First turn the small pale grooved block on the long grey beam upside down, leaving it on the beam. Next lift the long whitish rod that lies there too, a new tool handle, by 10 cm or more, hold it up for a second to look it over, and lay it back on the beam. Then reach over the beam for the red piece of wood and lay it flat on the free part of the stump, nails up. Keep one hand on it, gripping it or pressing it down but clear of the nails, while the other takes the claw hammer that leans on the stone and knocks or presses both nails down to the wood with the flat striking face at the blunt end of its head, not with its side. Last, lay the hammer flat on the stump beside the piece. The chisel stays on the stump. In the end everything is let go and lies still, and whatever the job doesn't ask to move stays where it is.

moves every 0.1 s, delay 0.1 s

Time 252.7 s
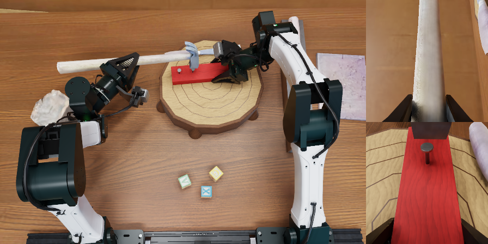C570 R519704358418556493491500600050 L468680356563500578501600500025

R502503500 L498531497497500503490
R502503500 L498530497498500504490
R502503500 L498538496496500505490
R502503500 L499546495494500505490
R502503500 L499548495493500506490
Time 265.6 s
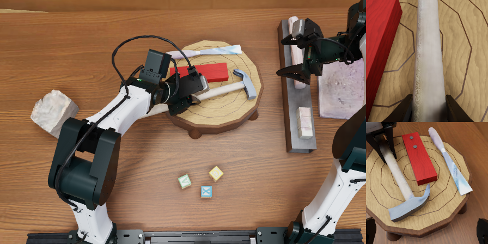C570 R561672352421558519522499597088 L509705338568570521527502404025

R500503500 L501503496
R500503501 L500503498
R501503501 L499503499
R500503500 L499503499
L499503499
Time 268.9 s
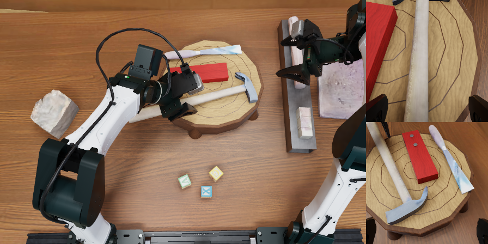C570 R561673352421559518523500597088 L500688330566571523533499406070

L461457472502482498500
L466463477502484498500
L479476488501489498500
L489484496501493498500
L495491500501496498500
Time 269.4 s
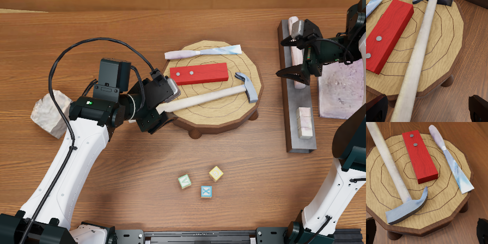C570 R561673352421559518523500597088 L489677322562571534548500412070

L496492500501497498500
L496492499501498498500
L496491500501498498500
L498491499
L500492499
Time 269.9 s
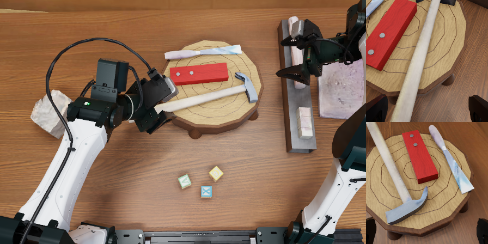C570 R561673352421559518523500597088 L488677322561571535550499413070

L501495499
L501497500
L501498500
hold
hold
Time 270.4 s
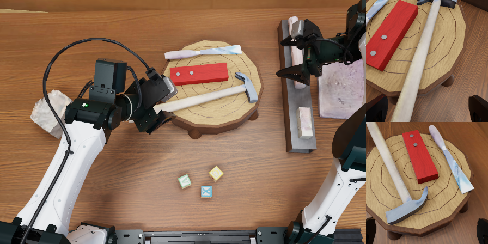C570 R561673352421559518523500597088 L488676321562570535551499414070

hold
hold
hold
hold
hold
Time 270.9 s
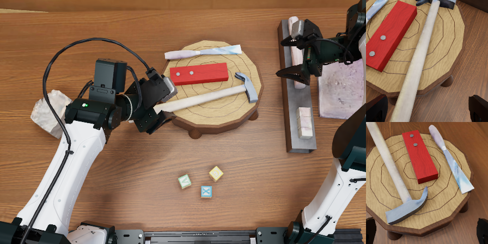C570 R561673352421559518523500597088 L488676321562570535550499414070

hold
hold
hold
hold
hold
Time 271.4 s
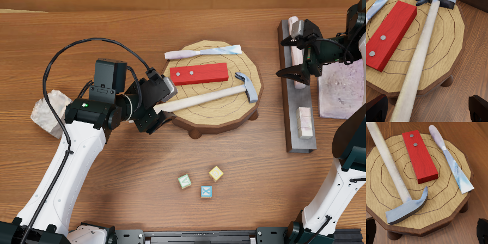C570 R561673352421559518523500597088 L488676321562570535550499414070

hold
hold
hold
hold
hold
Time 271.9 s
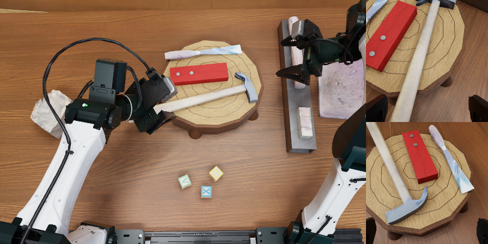C570 R561673352421559518523500597088 L488676321562570535550499414070

done
